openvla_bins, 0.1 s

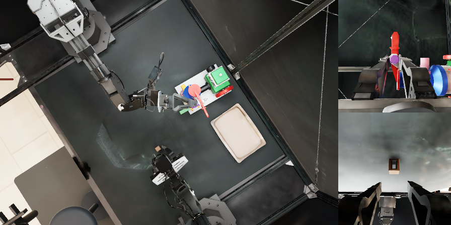R -41 156 999, -47 -58 66, -79 61 -2, 42. L 76 -25 790, 100 -3 0, 0 4 100, 15. Camera 1059, 0 -4 -100

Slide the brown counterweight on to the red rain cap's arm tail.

128 128 128 128 128 128 157 128 128 128 128 128 128 0
